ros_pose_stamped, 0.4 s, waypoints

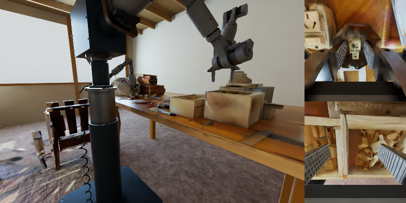R 456 -421 186, 0 -3 -100, -1 -100 3, 81. L 385 333 42, 7 -7 -100, -76 -65 0, 33. Camera -275 -659 200, 66 73 -18, 74 -67 0
right_pose: {position: {x: 0.4557, y: -0.4207, z: 0.1858}, orientation: {x: 1.000, y: -0.006, z: -0.001, w: 0.016}}
right_gripper: {position: 0.0806}
left_pose: {position: {x: 0.3851, y: 0.3325, z: 0.0419}, orientation: {x: 0.907, y: -0.419, z: 0.044, w: 0.018}}
left_gripper: {position: 0.0326}

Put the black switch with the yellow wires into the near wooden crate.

right_pose: {position: {x: 0.4546, y: -0.4195, z: 0.1839}, orientation: {x: 1.000, y: -0.006, z: -0.001, w: 0.017}}
left_pose: {position: {x: 0.3836, y: 0.3331, z: 0.0672}, orientation: {x: 0.907, y: -0.419, z: 0.044, w: 0.018}}
left_gripper: {position: 0.0342}
